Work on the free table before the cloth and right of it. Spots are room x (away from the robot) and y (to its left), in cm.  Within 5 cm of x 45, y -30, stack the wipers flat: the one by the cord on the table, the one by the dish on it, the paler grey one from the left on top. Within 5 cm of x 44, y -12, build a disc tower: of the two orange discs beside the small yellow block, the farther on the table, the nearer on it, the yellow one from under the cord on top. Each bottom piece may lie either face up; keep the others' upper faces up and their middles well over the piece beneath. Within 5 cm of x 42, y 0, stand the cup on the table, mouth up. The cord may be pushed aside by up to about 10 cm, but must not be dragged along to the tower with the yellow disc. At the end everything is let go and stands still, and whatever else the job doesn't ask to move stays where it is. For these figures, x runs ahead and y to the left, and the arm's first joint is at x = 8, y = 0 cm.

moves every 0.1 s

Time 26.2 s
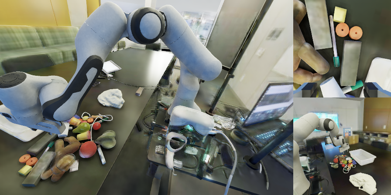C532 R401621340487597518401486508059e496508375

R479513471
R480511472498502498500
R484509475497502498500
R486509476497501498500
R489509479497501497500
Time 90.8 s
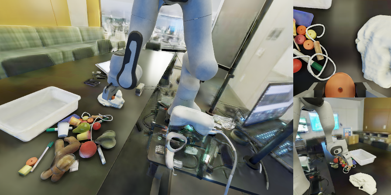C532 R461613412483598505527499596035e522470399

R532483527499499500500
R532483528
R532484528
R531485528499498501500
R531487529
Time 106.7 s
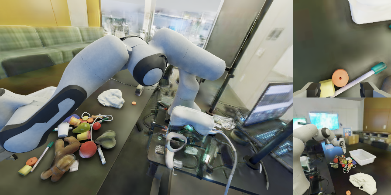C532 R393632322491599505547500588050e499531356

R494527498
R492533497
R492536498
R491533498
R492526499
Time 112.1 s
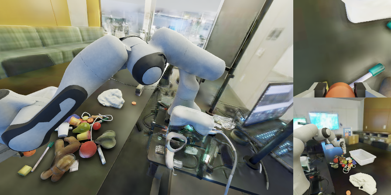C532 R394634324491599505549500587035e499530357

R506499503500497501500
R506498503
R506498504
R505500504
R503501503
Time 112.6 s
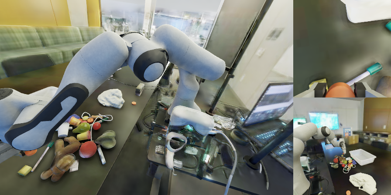C532 R395633324490599505546500589035e499527356

R501502502
R499502501
R498502500
R498501499
R498501499
R498501499
R498501499
R498501499
R498501499
R498502499
R505499508
R512497517
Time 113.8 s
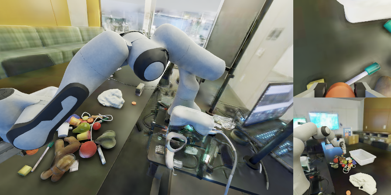C532 R396633325490599505547500588035e500525356

R521494527
R530489535500499499500
R537484539
R541481540499498497500
R544480540499498497500
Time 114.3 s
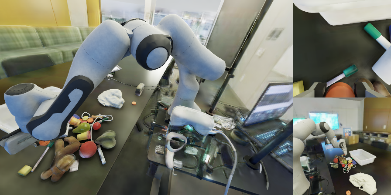C532 R402632337488599506546500589035e501515358

R545480539499498497500
R544481539498498498500
R544482538498498498500
R544482537498498498500
R543483536498498498500
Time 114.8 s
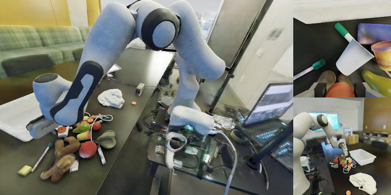C532 R413627352489599507545499590035e504501362

R543482534497498498500
R542482534497498498500
R542482533497498498500
R542482532497498498500
R542483531497498498500
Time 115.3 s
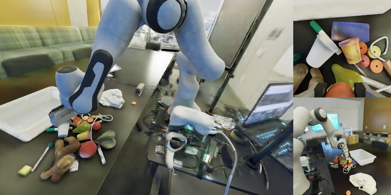C532 R424623367490599507544498590035e508491368

R541483530497498499500
R541483530497497499500
R540483530497497499500
R540482530497497499500
R539482530497497499500
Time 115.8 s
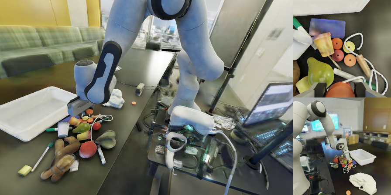C532 R435620381490599507542498591035e512483376

R539482529497497499500
R539482529497497499500
R539482528497497500500
R538482528497497500500
R538482528497497500500
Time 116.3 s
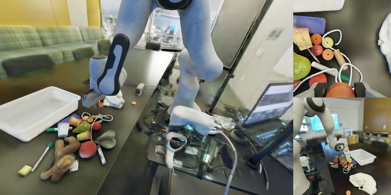C532 R446616395490599506541498591035e516476384

R538482528497497500500
R537482528497497500500
R537482528497497500500
R536482528498497500500
R536482528498497501500
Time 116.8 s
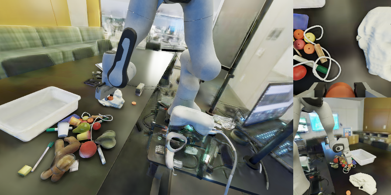C532 R457612409491599505540499592035e522470393

R535483528498497501500
R535484528498497501500
R535486528498497501500
R535487528498497501500
R535491528498496501500
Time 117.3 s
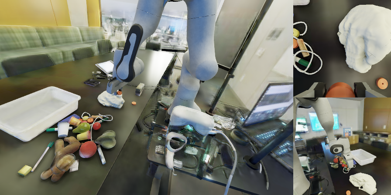C532 R468609423491599504539499592035e528466401

R534493528498496501500
R532500528499496501500
R531506527499497501500
R528514525499497501500
R526521523499497501500
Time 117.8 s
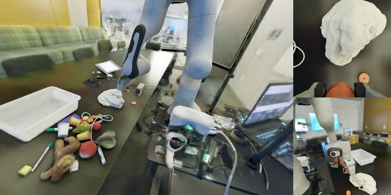C532 R480611436490599504537500593035e531466410

R523530521499497500500
R521538519499497500500
R518543517499497500500
R515546516499497500500
R512547516498496500500
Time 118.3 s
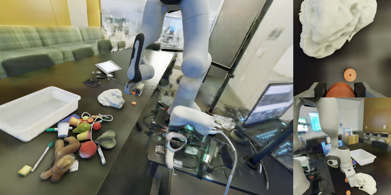C532 R490622445491599505537499593035e527472423

R508546516498496500500
R502535510498496501500
R499533506498496502500
R496531503498496502500
R496528501498496502500
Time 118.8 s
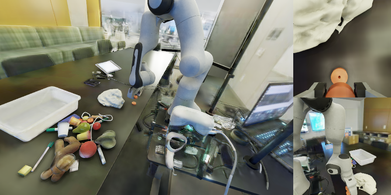C532 R494633451492600504536499593035e521482434

R494527499498497502500
R493525498498497502500
R492522497498497502500
R492519496498497502500
R492517497498497502500
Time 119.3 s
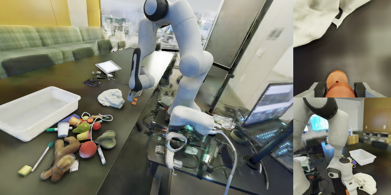C532 R494640451492600504536499593035e518489438

R493516497498497502500
R493515497498497502500
R493515497498497503500
R494513497498497503500
R494510497498497502500
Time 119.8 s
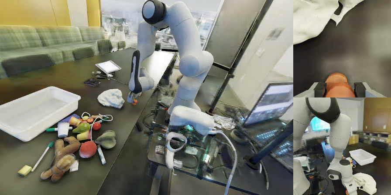C532 R494643451492600504535499593035e517492440

R493508496498497502500
R492505496498497502500
R492504496498497502500
R493504495498497502500
R494504496498498502500
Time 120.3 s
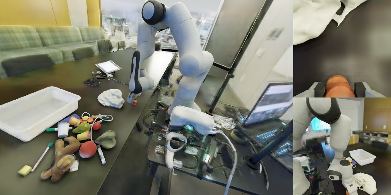C532 R493644451491600503533500594035e517493441

R496504496
R497503498
R499501499
hold
hold
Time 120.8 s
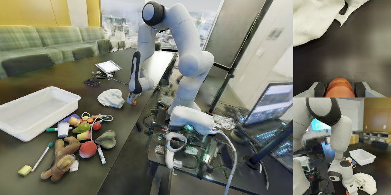C532 R493645451490599502533502594035e517494443

hold
hold
R500499499501500500523
R501499499501500500523
R501499499500500500515
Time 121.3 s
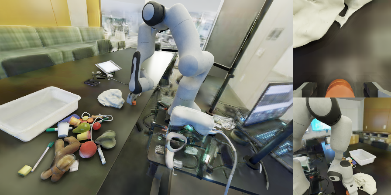C532 R492645451490599502533502594059e517494443

hold
R501500498
R501500498
R501500498
R501499499
hold
